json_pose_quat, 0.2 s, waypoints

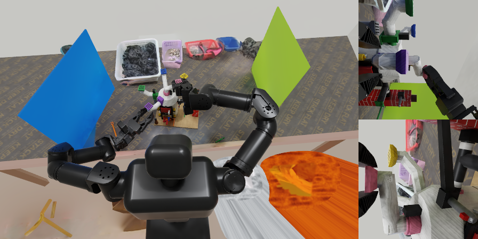R 578 -42 295, 84 17 -51, -22 98 -3, 36. L 448 132 188, 73 -67 12, -68 -73 1, 40. Camera -167 -34 1178, 49 0 -87, -3 -100 -1
{"right": {"position": [0.578, -0.042, 0.295], "rotation": [0.491, -0.101, 0.864, 0.042], "gripper": 0.036}, "left": {"position": [0.448, 0.132, 0.188], "rotation": [0.276, 0.618, -0.238, 0.697], "gripper": 0.040}}

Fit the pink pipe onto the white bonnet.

{"right": {"position": [0.568, -0.042, 0.294], "rotation": [0.491, -0.047, 0.870, 0.011], "gripper": 0.032}, "left": {"rotation": [0.276, 0.618, -0.238, 0.696], "gripper": 0.041}}
